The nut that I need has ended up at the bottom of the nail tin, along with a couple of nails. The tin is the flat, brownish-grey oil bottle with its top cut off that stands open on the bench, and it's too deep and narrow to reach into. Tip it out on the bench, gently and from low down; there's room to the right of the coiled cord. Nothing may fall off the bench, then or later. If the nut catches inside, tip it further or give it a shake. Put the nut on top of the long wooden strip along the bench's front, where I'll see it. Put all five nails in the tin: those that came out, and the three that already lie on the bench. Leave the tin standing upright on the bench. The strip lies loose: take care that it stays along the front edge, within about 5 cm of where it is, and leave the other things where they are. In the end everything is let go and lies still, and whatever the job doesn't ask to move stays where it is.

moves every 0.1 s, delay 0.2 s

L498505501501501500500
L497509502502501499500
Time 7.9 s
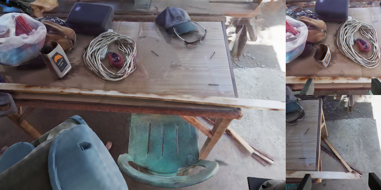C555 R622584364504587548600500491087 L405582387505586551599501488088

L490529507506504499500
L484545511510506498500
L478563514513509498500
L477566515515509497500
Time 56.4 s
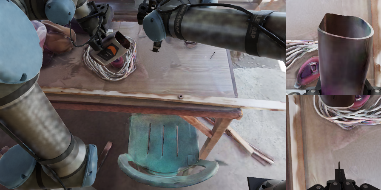C555 R500642411473596503514500599001 L454649417527596497490500401057

R447498507501497511498
R450502505501499506498
R453503504
R467502502
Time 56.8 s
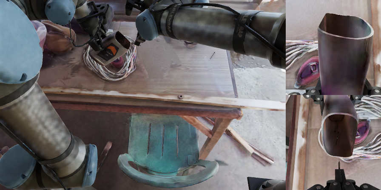C555 R481641414458591504510500600001 L454649417527596497490500401057

R479502502
R493501500
R496500500
hold
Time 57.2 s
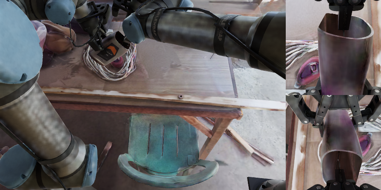C555 R473641415458591505510500599001 L454649417527596497490500401057

hold
hold
R500499500500499500514
R500499500500499500508
R510499499500500500508
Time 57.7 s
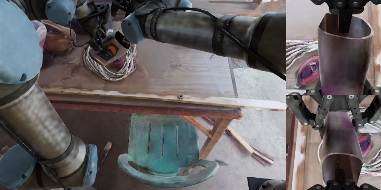C555 R472641415458591505510500599001 L454649417527596497490500401057

R520498498
R544497499500497499500
R559494501500494498500
R572502508500487495510
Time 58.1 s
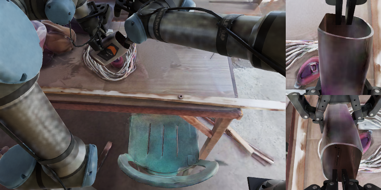C555 R478641414458591504509500600009 L454649417527596497490500401057

R572510514500483493510
R572524520501478491509
R571532521501478491500
R571538522502477491500
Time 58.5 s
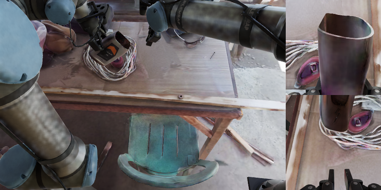C555 R504644418466594497490500599019 L454649417527596497490500401057

R571538522502477491500
R571538523503477491500
R571538523504477492500
R571538523505477492500
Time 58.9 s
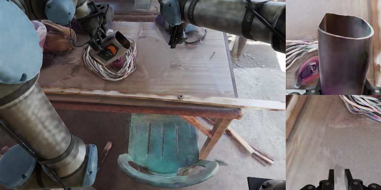C555 R530658426479597491461500592019 L454649417527596497490500401057

R571539522505477492500
R571540522505477492500
R571539522505477493500
R569539521506478494500
